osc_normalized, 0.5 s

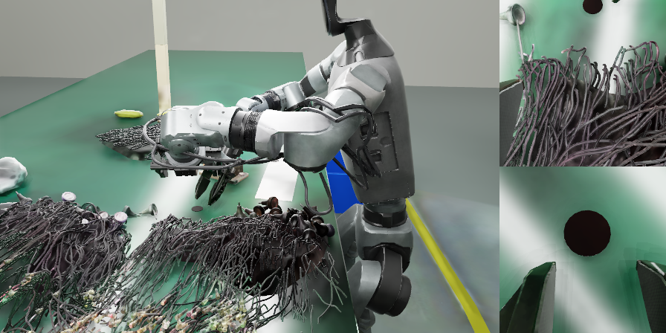R 317 16 18, 35 51 -79, 82 -58 -1, 39. L 287 185 152, 16 -70 -70, -97 -24 1, 82. Camera 32 901 468, 19 -91 -37, -98 -20 0

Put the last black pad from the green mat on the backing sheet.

[0.001, 0.001, 0.002, 0.003, 0.006, 0.002, 0.01, 0.000, 0.000, 0.000, 0.000, 0.000, 0.000, -1.00]
